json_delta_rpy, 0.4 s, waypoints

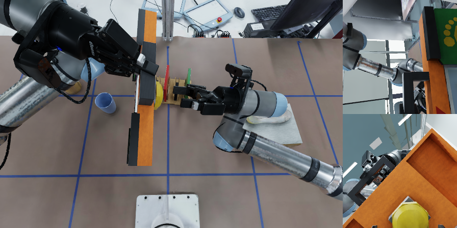R 390 -27 424, -1 97 23, 74 16 -65, 87. L 380 29 548, -33 -90 -30, 10 28 -95, 15. Camera 191 -3 820, 35 -2 -94, -2 -100 2

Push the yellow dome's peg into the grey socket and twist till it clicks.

{"right": {"position": {"x": -0.2, "y": -93.6, "z": 57.2}, "rotation": {"roll": 0.2, "pitch": 0.0, "yaw": 0.0}, "grip": 1.00}, "left": {"position": {"x": 0.2, "y": -0.2, "z": 0.1}, "rotation": {"roll": 0.0, "pitch": 0.1, "yaw": 0.1}, "grip": 0.00}}
